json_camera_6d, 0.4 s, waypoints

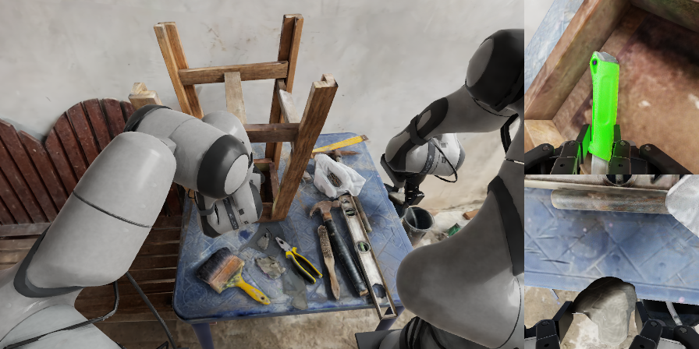R 472 82 1077, -1 69 73, -18 -72 67, 68. L -107 46 1164, -7 12 99, 65 76 -5, 29. Camera 922, -1 -68 -73
{"right": {"position": [0.472, 0.082, 1.077], "rotation": [-0.983, 0.126, -0.131, -0.181, -0.716, 0.674], "gripper": 0.068}, "left": {"position": [-0.107, 0.046, 1.164], "rotation": [0.760, -0.636, 0.136, 0.646, 0.762, -0.047], "gripper": 0.029}}

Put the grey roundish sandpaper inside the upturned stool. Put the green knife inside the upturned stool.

{"right": {"position": [0.472, 0.081, 1.077], "rotation": [-0.983, 0.120, -0.137, -0.182, -0.708, 0.683], "gripper": 0.028}, "left": {"position": [-0.103, 0.045, 1.166], "rotation": [0.751, -0.646, 0.135, 0.656, 0.753, -0.044], "gripper": 0.000}}
